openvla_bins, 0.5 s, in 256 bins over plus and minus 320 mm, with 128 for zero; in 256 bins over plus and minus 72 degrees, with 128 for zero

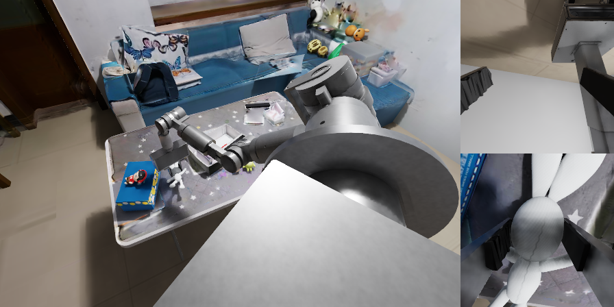R -269 88 1082, 0 66 75, 78 -47 41, 46. L -694 578 507, 59 78 22, 61 -60 52, 96. Base. Head -53 48. Camera 918, -1 -66 -75

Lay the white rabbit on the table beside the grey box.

128 133 133 127 128 128 169 128 128 128 128 128 128 255 128 128 128 128 128
